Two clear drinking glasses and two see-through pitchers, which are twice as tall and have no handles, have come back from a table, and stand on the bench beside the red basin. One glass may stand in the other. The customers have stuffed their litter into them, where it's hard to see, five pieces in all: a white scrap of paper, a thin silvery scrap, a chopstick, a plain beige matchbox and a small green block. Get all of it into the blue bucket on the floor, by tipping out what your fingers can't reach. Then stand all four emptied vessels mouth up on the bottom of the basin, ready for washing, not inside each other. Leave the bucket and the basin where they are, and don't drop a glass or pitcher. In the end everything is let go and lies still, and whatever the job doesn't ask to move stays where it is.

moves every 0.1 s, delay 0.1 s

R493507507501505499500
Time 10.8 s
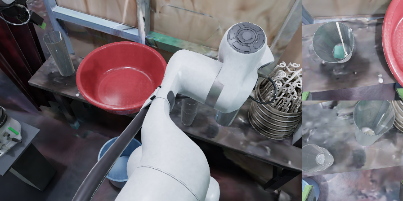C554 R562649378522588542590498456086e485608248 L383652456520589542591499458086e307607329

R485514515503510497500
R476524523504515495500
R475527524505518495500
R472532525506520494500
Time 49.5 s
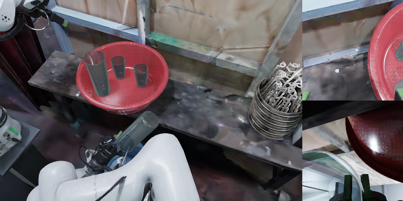C554 R466747384564443552423451540009e434680293 L402658471535579550581501441086e325595338

R498452481520502513491e499476478
R499451482520502515491e500473478
R499450484521503515491
R501452484521504515491
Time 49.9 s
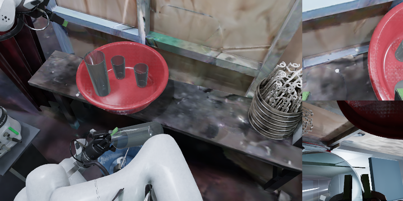C554 R464726377576444533436426522009e433669287 L402658471535579550581501441086e325595338

R503453487521504516491
R502453487521504516491
R502452485520504516491
R503454487520504516491e509469480
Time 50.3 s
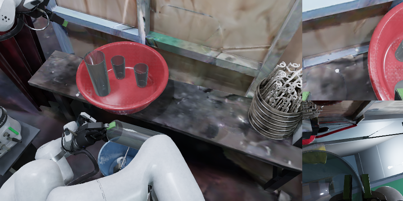C554 R465705372589456512456410498009e434654284 L402658471535579550581501441086e325595338

R505455491520504517491e511471481
R504456492521504517491
R504458497520504517491
R505458501520504518491
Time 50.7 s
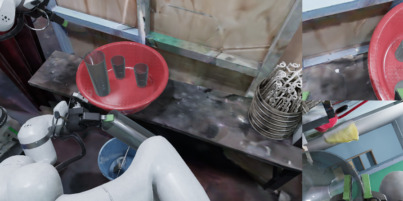C554 R466686369598479496478407470009e438640278 L402658471535579550581501441086e325595338

R505459508520503518491
R504460511520501518491e513479489
R504461520520500517491e510485493
R505462527519500517491
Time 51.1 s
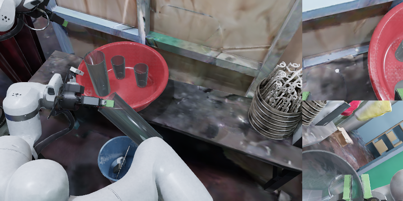C554 R467667373599507490500418443009e443628277 L402658471535579550581501441086e325595338

R506465537519500517491
R505467543519499517492
R505472549519497517492
R505477551520497516492
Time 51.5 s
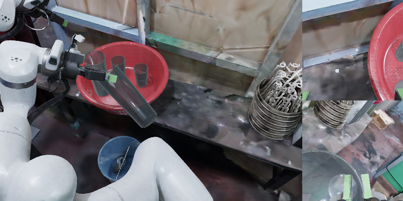C554 R470652390594534497518441421009e445622280 L402658471535579550581501441086e325595338

R507488553520498517492e497497516
R507497553519499517492e495499518
R507512544517502517492
R506524534516504518492
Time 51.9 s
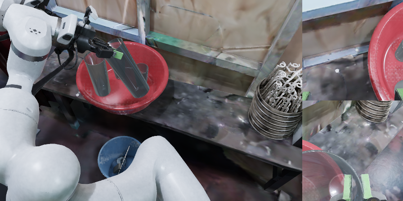C554 R474647411583555511530473409009e445618286 L402658471535579550581501441086e325595338

R505535522512505518492
R505540516510505517492
R504543509507506515492
R503542507505505513492
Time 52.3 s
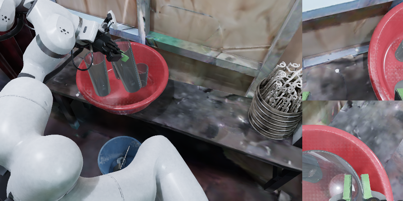C554 R477662420568572515525496403008e446616290 L402658471535579550581501441086e325595338

R501539503503505510492
R500536502503504508492
R499532501502502505492
R499528501501500504492
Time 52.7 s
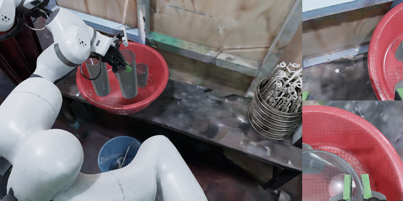C554 R479679421559580513518503402008e446616291 L402658471535579550581501441086e325595338

R498522501
R498518502e495508501
R498514502e495508501
R499510502
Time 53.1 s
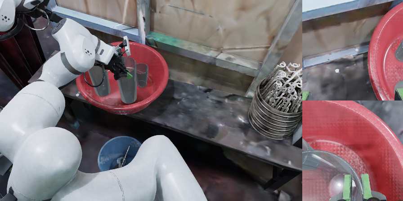C554 R479689421557581513518503402008e445617292 L402658471535579550581501441086e325595338

R499505501501500500534
R498501501501500501534
R498500501501500501533
R498500501500500500523
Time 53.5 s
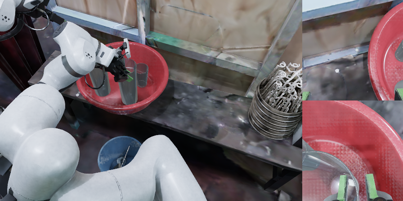C554 R479690421557581513518504402023e444619292 L402658471535579550581501441086e325595338

R499500501500500500514
R499500501500499500505
hold
hold
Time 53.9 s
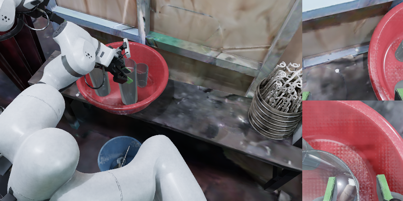C554 R478690421557581514518504402042e444619292 L402658471535579550581501441086e325595338

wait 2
R500486499
R500472500
R499458490499501501500
R499455482
